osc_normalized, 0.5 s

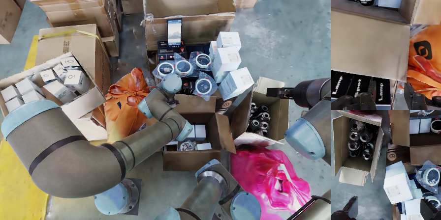R 375 -323 726, 48 -3 -87, 1 100 -3, 88. L 521 87 403, 36 11 -93, -30 95 0, 43. Camera 49 55 1268, 40 3 -92, 8 -100 1

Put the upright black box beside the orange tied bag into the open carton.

[0.000, 0.000, 0.000, 0.000, 0.000, 0.000, -1.00, 0.007, -0.024, 0.001, 0.000, 0.000, 0.000, 0.02]
